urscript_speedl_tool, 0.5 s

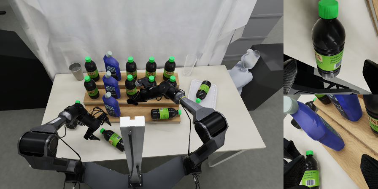R -40 745 472, -72 67 17, 59 46 66, 76. L -211 858 330, 43 90 -11, 58 -18 80, 90. Camera 976, 0 83 56, 100 0 0

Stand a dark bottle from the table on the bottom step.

speedl(in_tool([-0.047, 0.056, -0.030, -0.19, -0.01, 0.68]), a=5) # right
rq_move(47) # right
speedl(in_tool([-0.004, 0.007, 0.029, 0.01, -0.08, -0.08]), a=5) # left
rq_move(26) # left
